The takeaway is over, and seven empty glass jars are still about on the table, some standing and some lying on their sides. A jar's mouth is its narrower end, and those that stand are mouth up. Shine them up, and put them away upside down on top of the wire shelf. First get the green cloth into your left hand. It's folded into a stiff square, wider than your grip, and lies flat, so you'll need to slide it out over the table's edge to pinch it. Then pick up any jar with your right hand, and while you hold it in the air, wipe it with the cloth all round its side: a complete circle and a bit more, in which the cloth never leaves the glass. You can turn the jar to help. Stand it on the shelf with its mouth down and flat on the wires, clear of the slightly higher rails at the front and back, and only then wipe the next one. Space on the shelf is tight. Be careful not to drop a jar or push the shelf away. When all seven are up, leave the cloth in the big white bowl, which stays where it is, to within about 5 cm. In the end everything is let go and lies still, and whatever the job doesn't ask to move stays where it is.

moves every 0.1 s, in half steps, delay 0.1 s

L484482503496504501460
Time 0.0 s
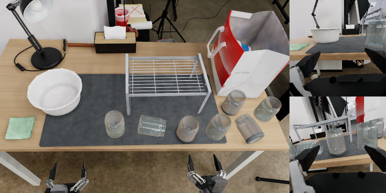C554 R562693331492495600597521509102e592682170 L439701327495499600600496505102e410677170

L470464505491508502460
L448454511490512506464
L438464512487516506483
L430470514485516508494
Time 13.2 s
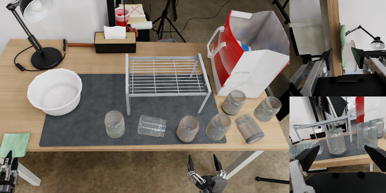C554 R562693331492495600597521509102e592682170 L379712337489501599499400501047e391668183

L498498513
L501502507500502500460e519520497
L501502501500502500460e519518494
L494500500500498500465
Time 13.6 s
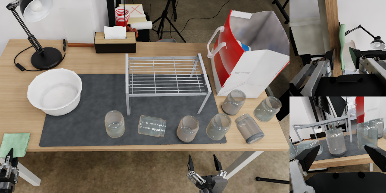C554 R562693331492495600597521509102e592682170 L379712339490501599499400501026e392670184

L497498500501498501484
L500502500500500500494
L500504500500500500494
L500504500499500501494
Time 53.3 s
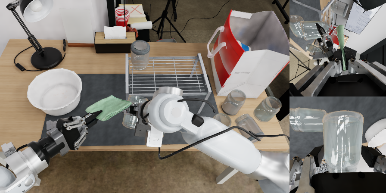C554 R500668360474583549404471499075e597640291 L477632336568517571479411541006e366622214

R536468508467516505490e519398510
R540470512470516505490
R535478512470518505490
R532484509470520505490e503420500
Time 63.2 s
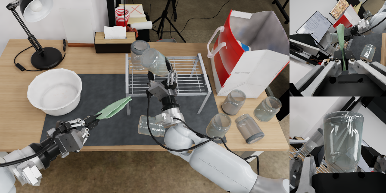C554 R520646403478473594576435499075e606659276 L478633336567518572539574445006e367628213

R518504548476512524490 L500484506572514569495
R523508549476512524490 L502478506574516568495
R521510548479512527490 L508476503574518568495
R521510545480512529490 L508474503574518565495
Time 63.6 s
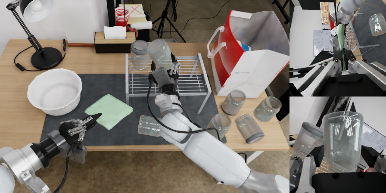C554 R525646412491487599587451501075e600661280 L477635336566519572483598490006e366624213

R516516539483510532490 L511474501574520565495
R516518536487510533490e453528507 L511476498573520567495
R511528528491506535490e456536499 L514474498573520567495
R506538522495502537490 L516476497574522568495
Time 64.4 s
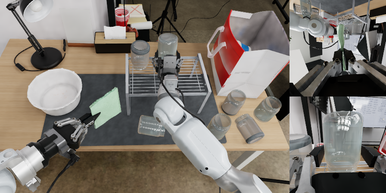C554 R531652425504499600600499496075e584670282 L475634337566518573425507566006e366622213

R489534512 L519482491530512524495
R488534511 L517482493527512521495
R488530508 L522482491523512517495
R487526506 L519484494520510514495
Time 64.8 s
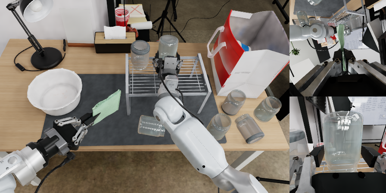C554 R532656428505499600600502495075e582670282 L475634337566518573430480568006e366621213

R487524506 L517484493519510512495
R487522503e502492506 L519484491516510509495
R487520501e507492505 L519486491511508503495
R490518501 L519486491506506498495
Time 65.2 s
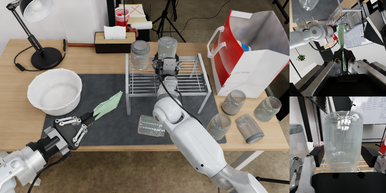C554 R531659429505499600600502495075e582670283 L475634337566518573435466567006e366621213

R492514500 L519486491503506497495
R492512500 L519488491502506496495
R490510498 L519486491502506496495
R489508497 L519484491503506495495
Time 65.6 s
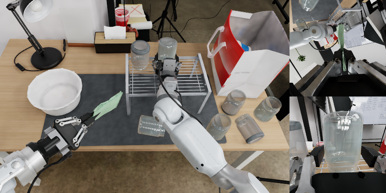C554 R532660430505499600600502495075e582670283 L476634337566518573435465568006e366621213

R489508497 L512488495
R489510497 L507494496
R490508498 L504498499
R494506500
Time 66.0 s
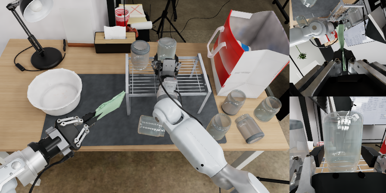C554 R531661429504499600600501496075e582670283 L477632336568516572436466568006e366622214

R496506498
R499506499
R499506499
R500506500
R500506500
R500504500
R500504500
R500504500
R500504500
R500504500
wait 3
R500502500500500500514 L500500500512504513495
R499502499500500500513 L500500500524506527495
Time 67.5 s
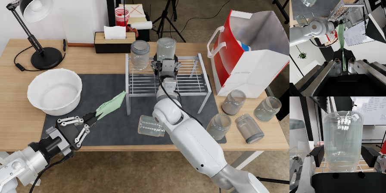C554 R530661429503499600600500497075e582670283 L478632336568515571437463568006e366623214

R500500497500500500512 L500500500527506530495
R503484500 L501500499527506530495
R502466482 L501500499528506529495
R502450463 L503500497528508529495
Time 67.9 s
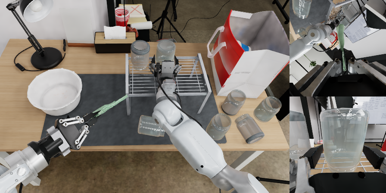C554 R530663428503500600600500497087e583670282 L477632337568516572450438561006e366622214

R498442456 L502502496523506525495
R494448460 L499500499516504518495
R496454466 L500500500512502513495
R499460472 L500500500511502512495
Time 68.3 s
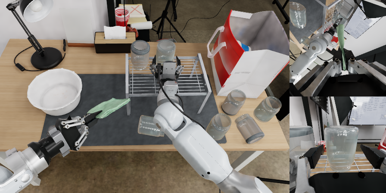C554 R530656421503500600600500497087e587671280 L477632336568516571464422552006e366622214

R501466480 L501500499507502507495
R499472484 L501500499508502509495
R501474486 L500500500509502510495
R502474487 L501498499508502509495
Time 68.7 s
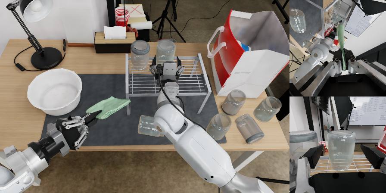C554 R529653417503500600600500497087e589671279 L477632337568516572471417547006e366622214

R502474487 L501500499508502509495
R502474487 L501500499509502510495
R502476487 L503500497508502509495
R503478492 L503498497505502506495
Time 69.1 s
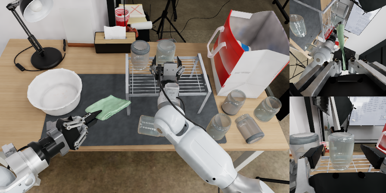C554 R529651415503500600600500497087e590671278 L477632337567517572477412542006e366622214

R503482497
R503484500
R503486500
R503486500
R503484500
R501486499
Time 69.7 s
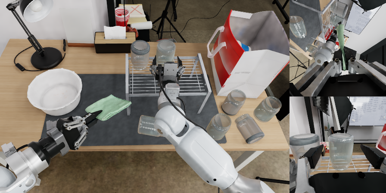C554 R530650414503500600600500497087e590671278 L477632337568517572479411540006e366622214

R501490499
R500494500
hold
hold
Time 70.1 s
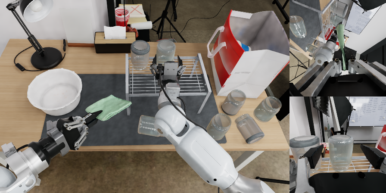C554 R530649414503499600600500497087e590671278 L477632337568517572479411540006e366622214

hold
hold
R496506490493496495514 L479496479
R491512478488490492514 L459492457
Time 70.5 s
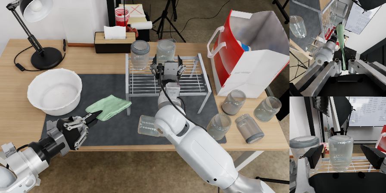C554 R530649414503500600600500497089e591671278 L477631336568516572478411540006e367618213

R493504483493492495510 L468504470
R487510474489488491500 L468508467
R478526460480480483500 L460496455
R486512469488484489500 L466498471
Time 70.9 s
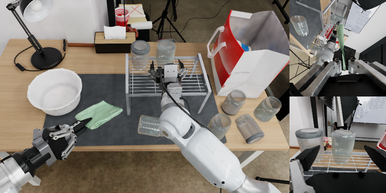C554 R528652409495510599600493505101e595669276 L470630328568516571479411540006e370593203

R483508469488484489500 L485504492
R480524459481478485500
R479522452481474482500
R477522451480472480500e560438498
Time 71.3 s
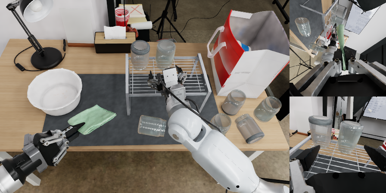C554 R525656402483522596597485520101e603664274 L467630326568517572479411541006e373584198

R476524449480472480500e559426501 Le504488504
R483518451484472479500 Le504486504
R479526449483470481500
R482526449483472481500e538430498
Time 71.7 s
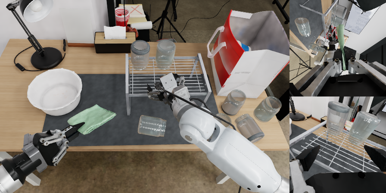C554 R521662392469539587588476542101e614652274 L467630326568517572479411540006e374583198

R482524449484472482500e538422501
R485526450484470479500
R486530448484470479500
R487528450486470481500
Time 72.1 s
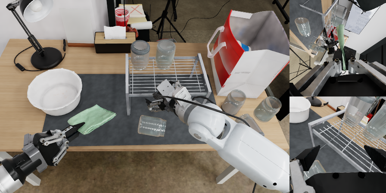C554 R517667381458553573573472562101e620639273 L467630326568517572479411540006e374582198

R491528451486470481500
R494528452487470479500e510424505
R497530452487472479500
R499530450489472478500 Le504488504
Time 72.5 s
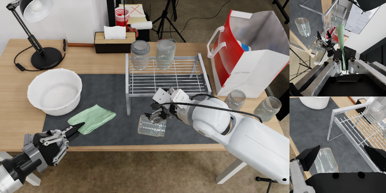C554 R514673370451566557553471580101e623626274 L467630326568517572479411540006e374582198

R503530449490472477500 Le505486506
R504530448490474474500e492434509
R517526456496484469500e484398512
R528520465502492463500
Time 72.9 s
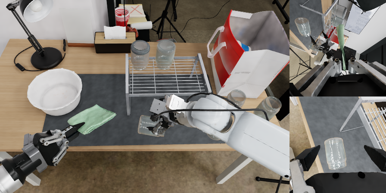C554 R514679360454578543532469590101e621613275 L467630326568517572479411540006e375581199

R536520471502496460500
R537522478502500460500
R528514489503502473500e446396505
R519518497501500483500e460440506
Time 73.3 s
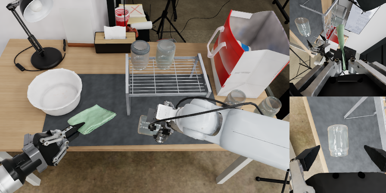C554 R519682355473586544522461590101e613590278 L467630326568517572479411540006e375581199

R515524502499500487500
R511526503499500490500
R507520505499502493500e467470508
R507520502499502493500e461462508 Le504488504
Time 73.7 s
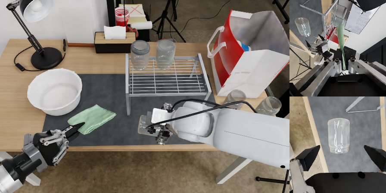C554 R521686354480588544519460590101e607583280 L467630326568517572479411540006e375580199

R510514505500500492500 Le505486506
R510516505499500493500
R507516505499502493500e463470506
R507514502e457462503
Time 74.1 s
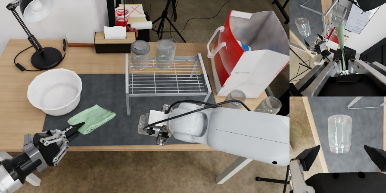C554 R522689355484589543517459590101e601578281 L467630326568517572479411540006e375579199

R508504503
R508502503
hold
hold
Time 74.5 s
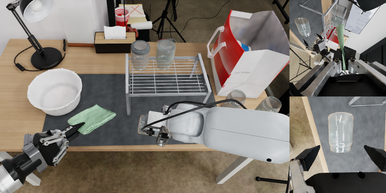C554 R523690355486589543517459590101e596574282 L467630326568517572479411540006e375579199

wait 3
R497516508
R492532515
R492546518e457502524
R495546518e451494523
R502538517
